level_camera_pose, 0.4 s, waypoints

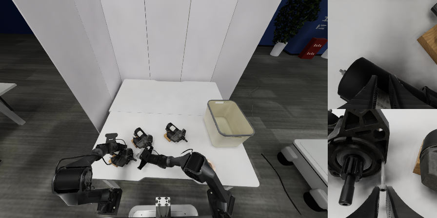R -161 862 368, -77 52 37, 44 1 90, 7. L -313 818 413, -4 87 49, 100 0 8, 13. Camera 913, 1 72 69, 100 -2 0
R460715342423552537544501590007 L422704353496587549600500508013

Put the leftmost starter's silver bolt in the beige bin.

R467715340425553538545500589000 L422706351496589546600500508012
